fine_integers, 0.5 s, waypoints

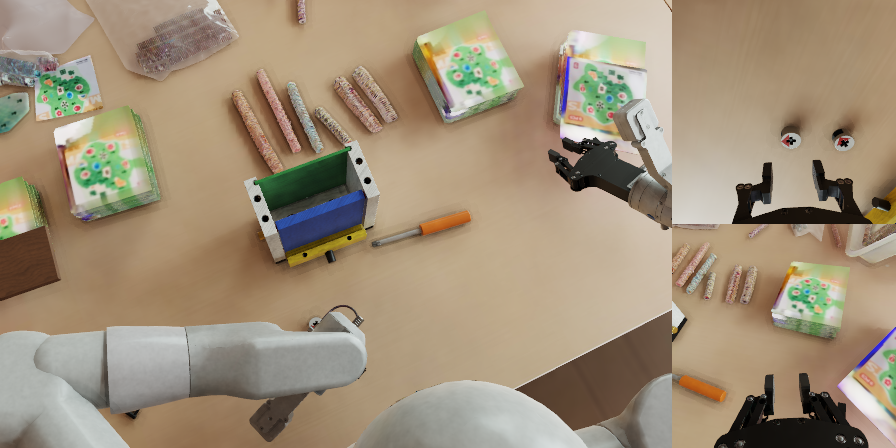R 388 -389 194, 77 30 -56, 37 -93 1, 23. L 221 27 79, 5 -9 -99, 87 49 0, 38. Camera 130 64 1126, 27 -9 -96, -32 -95 0
38782,-38872,19385,-25821,-4994,-13777,2330,22051,2671,7926,15474,26280,-818,3775

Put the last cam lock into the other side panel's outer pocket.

38798,-38864,19411,-25805,-4930,-13791,2358,22411,2538,3035,15390,26341,-730,3932
